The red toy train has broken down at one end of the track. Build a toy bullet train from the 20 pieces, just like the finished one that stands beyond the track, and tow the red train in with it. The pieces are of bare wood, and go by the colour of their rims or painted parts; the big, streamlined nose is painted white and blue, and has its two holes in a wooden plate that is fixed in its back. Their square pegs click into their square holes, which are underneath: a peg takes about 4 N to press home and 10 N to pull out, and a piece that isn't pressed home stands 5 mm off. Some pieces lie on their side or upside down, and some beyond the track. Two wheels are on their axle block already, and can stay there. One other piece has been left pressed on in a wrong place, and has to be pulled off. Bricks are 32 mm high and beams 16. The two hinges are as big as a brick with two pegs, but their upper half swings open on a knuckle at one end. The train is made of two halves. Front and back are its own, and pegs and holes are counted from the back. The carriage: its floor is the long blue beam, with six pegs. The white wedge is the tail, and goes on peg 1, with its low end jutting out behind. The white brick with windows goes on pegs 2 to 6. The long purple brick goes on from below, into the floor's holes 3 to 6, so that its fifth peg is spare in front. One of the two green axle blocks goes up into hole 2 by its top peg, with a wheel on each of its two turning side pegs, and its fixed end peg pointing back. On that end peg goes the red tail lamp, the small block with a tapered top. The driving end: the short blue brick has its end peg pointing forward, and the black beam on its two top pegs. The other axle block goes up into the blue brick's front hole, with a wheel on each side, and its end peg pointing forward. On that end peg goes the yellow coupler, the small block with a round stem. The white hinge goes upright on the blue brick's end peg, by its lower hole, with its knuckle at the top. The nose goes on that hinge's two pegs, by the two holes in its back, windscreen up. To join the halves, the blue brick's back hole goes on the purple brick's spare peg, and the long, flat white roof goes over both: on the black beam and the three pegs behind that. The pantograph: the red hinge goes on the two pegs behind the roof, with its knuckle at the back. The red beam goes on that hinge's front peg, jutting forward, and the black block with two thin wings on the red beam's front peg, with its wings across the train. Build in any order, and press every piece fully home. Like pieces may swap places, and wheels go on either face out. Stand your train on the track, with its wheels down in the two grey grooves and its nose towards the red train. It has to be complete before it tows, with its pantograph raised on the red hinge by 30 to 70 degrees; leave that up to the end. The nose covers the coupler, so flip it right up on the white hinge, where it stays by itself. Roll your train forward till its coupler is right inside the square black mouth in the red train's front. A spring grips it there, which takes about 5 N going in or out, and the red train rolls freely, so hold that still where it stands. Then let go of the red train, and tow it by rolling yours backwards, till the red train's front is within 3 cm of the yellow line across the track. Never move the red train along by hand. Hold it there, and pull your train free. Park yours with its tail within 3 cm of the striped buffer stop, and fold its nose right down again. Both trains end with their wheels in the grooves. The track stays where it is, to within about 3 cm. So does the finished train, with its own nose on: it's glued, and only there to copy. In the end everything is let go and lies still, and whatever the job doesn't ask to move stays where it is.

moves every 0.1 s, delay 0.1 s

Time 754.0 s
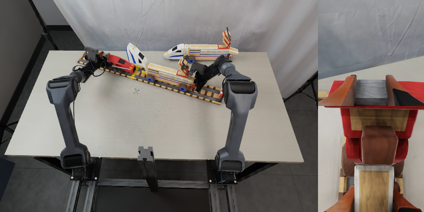C559 R538711409454587518535499594031 L419699457534527590594500465034

hold
R505501498 L499501500500500500534
R510501496 L499501500500500500534
R518501493 L499500500500500500524
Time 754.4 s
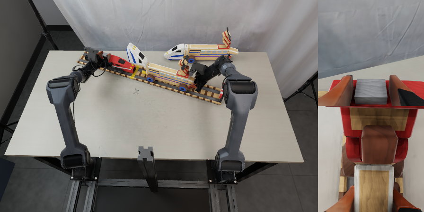C559 R539711409454587518535499594031 L419700457534528590594500465052

R523501491 L499498501500500500505
R531501489 L499493500
R534501488 L498490500
R529501489 L498489500
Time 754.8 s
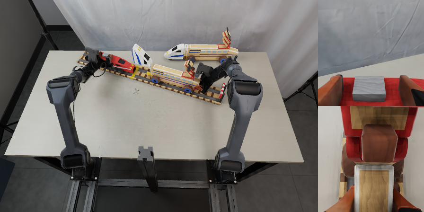C559 R547711406454587518536499593031 L419701456534528590593500464066

R525501491500500499490 L497485500
R521501493 L497482499
R519501494 L496483499
R517501495 L496485499
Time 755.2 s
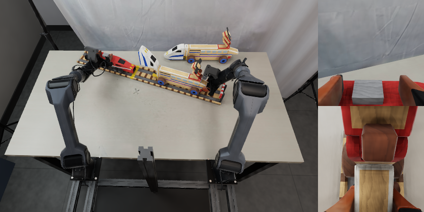C559 R554711403453586519536499593031 L420698456535529589593499464066

R514501496 L496487500
R512501496 L495488500
R511501497 L495487499
R512501497 L495487499
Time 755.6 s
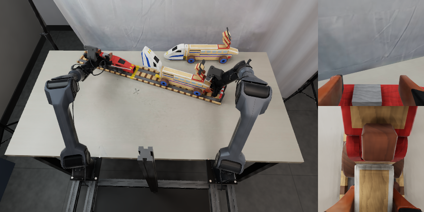C559 R558711401453586519536500593031 L420696456535529589593499464066

R512501497 L495486499
R510501497 L495488500
R508501498 L495490500
R506501499 L495492500
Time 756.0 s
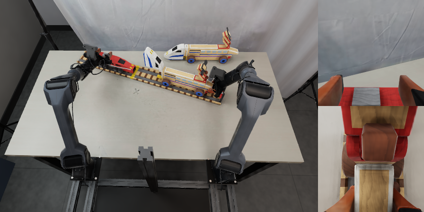C559 R560711400453586519536500593031 L420694455535529589593499464066

R504501500 L494493501
R503501500 L494493501
R503501500 L495493501
R503500500 L496493501
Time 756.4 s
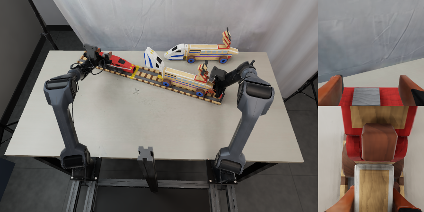C559 R561711400453586519536500593031 L420694455535529589593499464066

R503500500 L497495500
R502500500 L498497500
L498499500
R502500500
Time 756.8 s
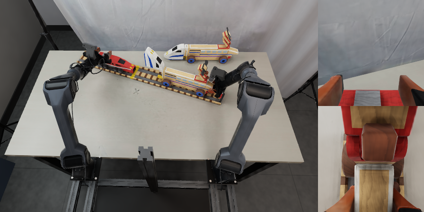C559 R561711400453586519536500593031 L420692455534528590593500464066

hold
hold
hold
hold
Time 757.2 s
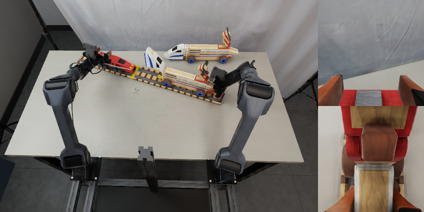C559 R561711400453586518536500593031 L419692456534528590593500464066

hold
hold
hold
L505480506504498503460
L509461512507496506460
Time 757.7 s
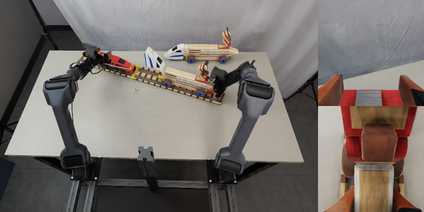C559 R561711400453587518536500593031 L419692456534528590594500465059

L513442517510495507460
L520431519512495507473
L525430517511495506486
L526432515510495506500
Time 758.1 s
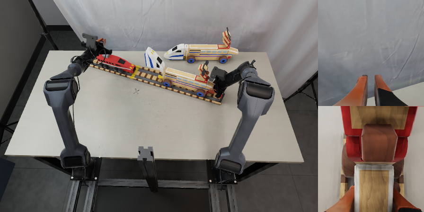C559 R562711400453587518536500593031 L422675461526520594595511471005

L528434512509495505500
L530435510508495504500
L535437507507496502500
L539439504506497501500
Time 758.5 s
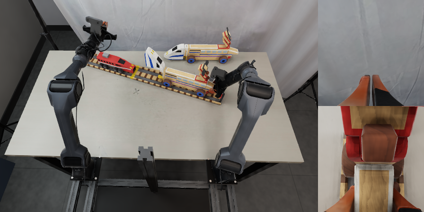C559 R562711400453587518536500593031 L430653465520511597596519478003

L548446500503498500500
L554452496500500499500
L554468492496502499500
L552484490494503499500
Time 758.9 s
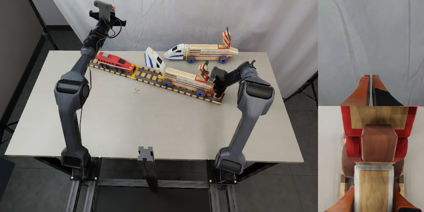C559 R562711400453587518536500593031 L445635465517507598596520481003

L548497490492504500500
L534503494493503500500
L533510493492504501500
L536516490490505501500
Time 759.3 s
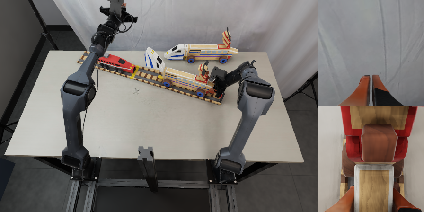C559 R562711400453587518536500593031 L458630461520513597596518477003

L542519487488506502500
L535515490491505501500
L534518487491506502500
L533522485490506502500
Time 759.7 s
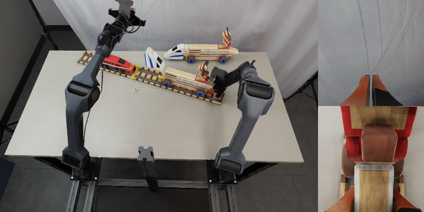C559 R562711400453587518536500593031 L468634457525524594594518471003

L537527482488507503500
L530521485490506503500
L529522483490506503500
L528524480489507503500
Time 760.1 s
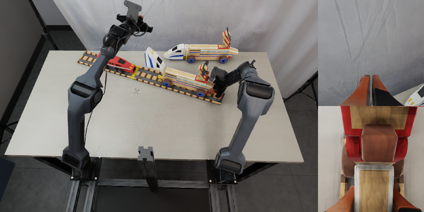C559 R562711400454587518536500593031 L477641452529535589592516463003

L531528477488508504500
L526523481491506503500
L525521478491507503500
L525522475490507504500
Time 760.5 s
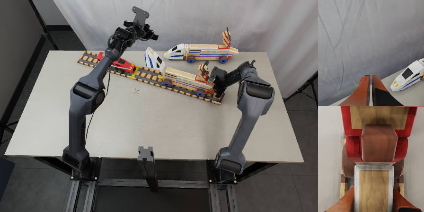C559 R562711400454587518536500593031 L484649446533547582588516456003

L527525471488508505500
L522519477491507503500
L521519475491507503500
L520520473491507504500
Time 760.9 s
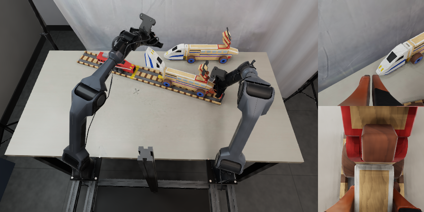C559 R562711400454587518536500593031 L490656438536557574584514448003

L520520472490507504500
L520518474491507504500
L514512482494505502500
L510511486495504502500
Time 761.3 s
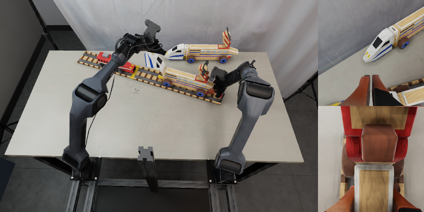C559 R562711400454587518536500593031 L494661431537566566580512442003

L507512488496504502500
L506512488496504502500
L506511489497504501500
L507509490497503501500
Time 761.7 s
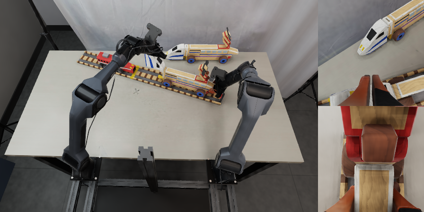C559 R562711400454587518536500593031 L494665428538569561578511439003

L507507491498503501500
L507506492498503500500
L507508491498503501500
L506506492498503500500
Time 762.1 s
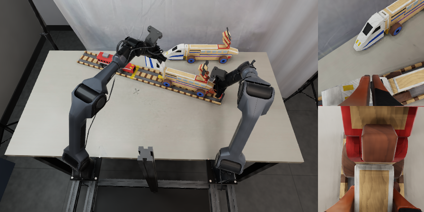C559 R562711400454587518536500593031 L495668426538571559577510437003

L506503494
L506500496
L505499497
L505499497
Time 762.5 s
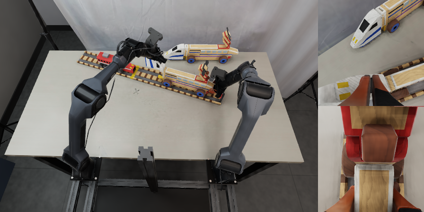C559 R562711400454587518536500593031 L495669425539572557576509436003

L505499498
L504499498
L503499498
L502499499
hold
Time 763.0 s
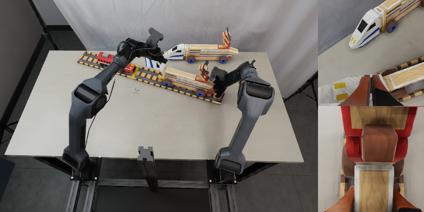C559 R562711400454587518536500593031 L496669424539572557576509435002

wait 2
L495507503
L491514507501499501500
L490514507
L490510507
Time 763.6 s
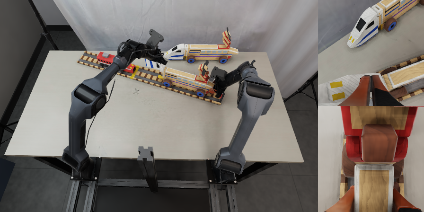C559 R562711400454587518536500593031 L496671424540573556575510435002

L479511511
L468514515
L471511514
L471516514
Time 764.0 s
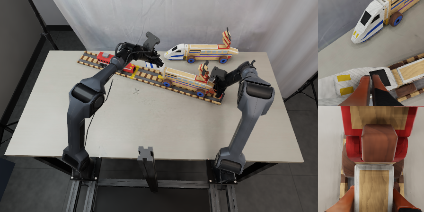C559 R562711400454587518536500593031 L491676426539573556575510434002

L471522514
L477518511
L478525511
L479531511
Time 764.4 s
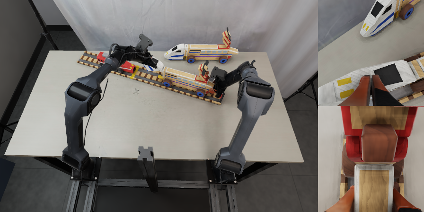C559 R562711400454587518536500593031 L483681429540572557575510434002

L480540510
L482547509
L489551506
L495552504
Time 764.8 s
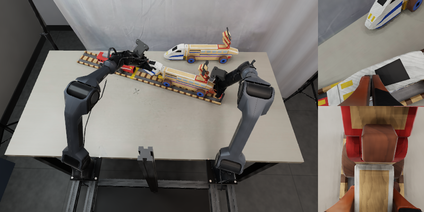C559 R562711400454587518536500593031 L479691431540571557575510435002

L502543501
L506534499
L505522499
L504513499
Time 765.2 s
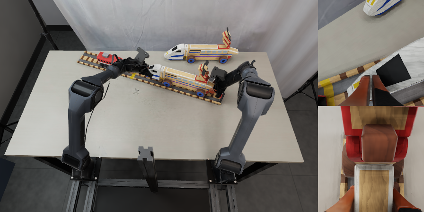C559 R562711400454587518536500593031 L479702432540571558576510435002

L502510498
L501511497
L495503499
L488495501
L482486499
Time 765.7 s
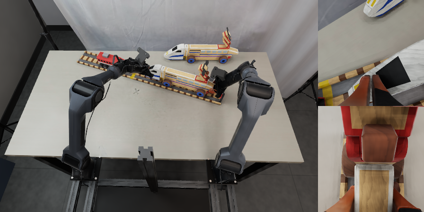C559 R562711400454587518536500593031 L479703432540571559576511436002

L478477496
L481479499
L486488500
L492498500
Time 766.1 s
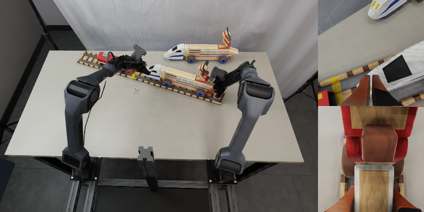C559 R562711400454587518536500593031 L476697431540571558576509436002

L494501499
L494501499
L494501500
L494500500
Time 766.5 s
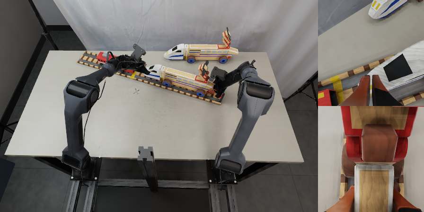C559 R562711400454587518536500593031 L475697431540572557576509435002

L496499500
L498499500
hold
hold
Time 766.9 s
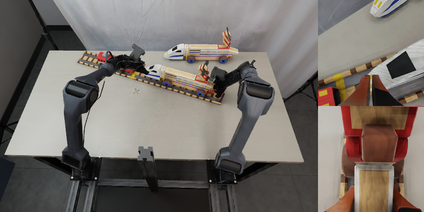C559 R562711400454587518536500593031 L474697431539572557576510435002

hold
R500500500500500500521 L491492491498498500540
R499499501500500500521 L482484483497496499540
R499499500499501501514 L480482482497496499540
R498498500499502502500 L477481480497495499540
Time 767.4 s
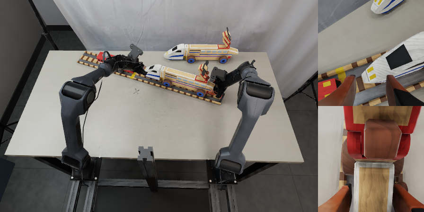C559 R562711400455587518535498594050 L471694428538573556576509436042

R498498501499503502500 L476483476496494499540
R497498500499502502500 L476484474495494499533
R501491499499502502500 L475485472495493499518
R505485497 L474486470495493499506
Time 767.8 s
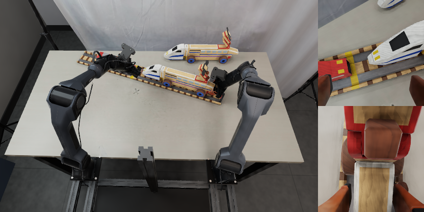C559 R562711400455587518535498594051 L462687420535575556580507440095

R508480496 L475488470495493499500
R512471492499504500500 L475490470495492499500
R513465488498506498500 L475491468495492500500
R513463486498508498500 L476492469495492500500
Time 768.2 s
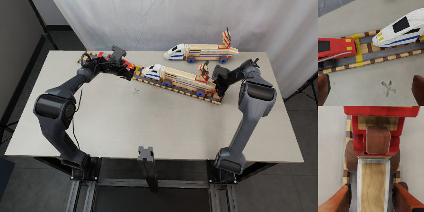C559 R564706399455587519536499593051 L453682410531578555584504446098

R507467482497511497540 L476494468495492500500
R502472479496514497540 L476495466496492499500
R498478476494515497534 L476497466496492499500
R494484475494516497514 L477499466496491500500
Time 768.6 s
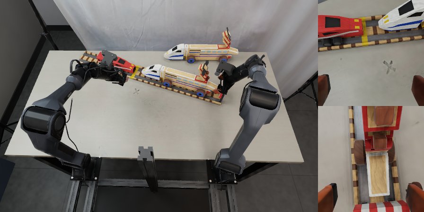C559 R566696395460589522545498589085 L446679401527580554588502453098

R492486476495517497505 L477500465495491500500
R492488478496516496500 L478501466495491500500
R493489479497517496500 L477503465495491501500
R494490479498518497500 L478504464496491500500
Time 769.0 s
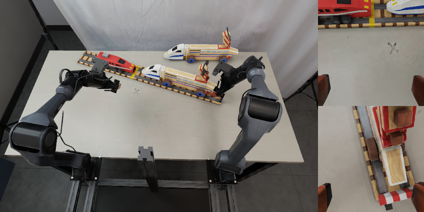C559 R563689386468592523561502579099 L437678388521583552592501462098

R494491479499518497500 L479505465496491500500
R495492478500518498500 L479507465496490500500
R495492478500518498500 L480509464496490500500
R496493479500517498500 L480510465496490501500
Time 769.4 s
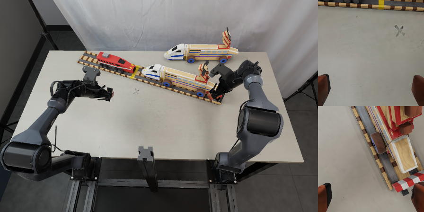C559 R560686379475593526575501567099 L429679376515585551596500471098

R497494478501518499500 L480512465496490501500
R497494477502519499500 L480513464496489501500
R498495480503517499500 L482512468496490501500
R498495478504519500500 L489508481497493500500
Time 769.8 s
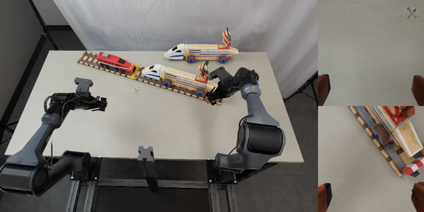C559 R558684372483594531586499552099 L422682364508587549598501482098

R499496476505521501500 L495504492498496500500
R500497482504517501500 L499502499
R501498484505516502500
R501499485506514502500
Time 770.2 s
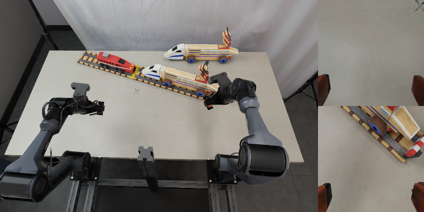C559 R557682365488592536594498535099 L420683360506587548599501486098

R501500484506514502500
R501500489504511502500
R501500492504510502500
R502500493504509502500
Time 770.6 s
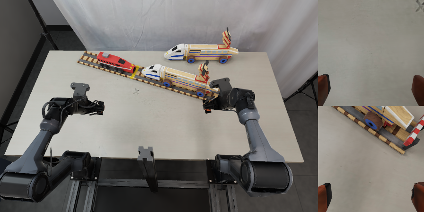C559 R557682359492590542598498521099 L420683360505587548599501487098

R502500493504508502500
R502500493504508502500
R501500493504508502500
R501501493505508502500
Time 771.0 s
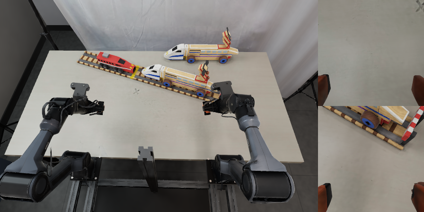C559 R557682356494589546599500513099 L420683360505587548599501487098

R502500496504506501500
R502500499503503500500
hold
hold
